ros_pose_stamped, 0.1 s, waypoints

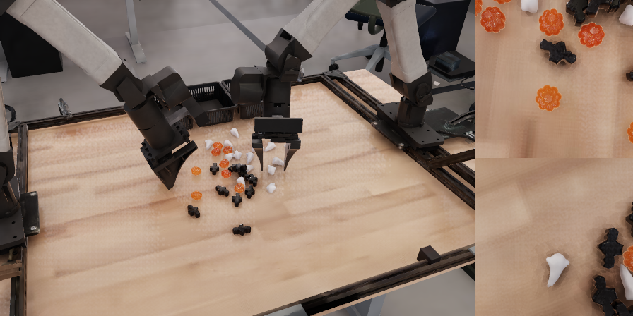R -15 -90 18, -37 15 -92, 39 92 0, 47. L 26 147 17, 3 -39 -92, -100 -9 0, 44. Camera -727 264 595, 77 -29 -57, -35 -94 0
right_pose: {position: {x: -0.0145, y: -0.0904, z: 0.0181}, orientation: {x: -0.195, y: -0.959, z: -0.040, w: 0.200}}
right_gripper: {position: 0.0466}
left_pose: {position: {x: 0.0260, y: 0.1467, z: 0.0166}, orientation: {x: 0.722, y: -0.662, z: 0.147, w: 0.138}}
left_gripper: {position: 0.0444}

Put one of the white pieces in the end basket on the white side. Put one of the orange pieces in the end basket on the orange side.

right_pose: {position: {x: -0.0146, y: -0.0904, z: 0.0181}, orientation: {x: -0.195, y: -0.959, z: -0.040, w: 0.200}}
right_gripper: {position: 0.0000}
left_pose: {position: {x: 0.0265, y: 0.1469, z: 0.0169}, orientation: {x: 0.725, y: -0.657, z: 0.151, w: 0.138}}
left_gripper: {position: 0.0000}
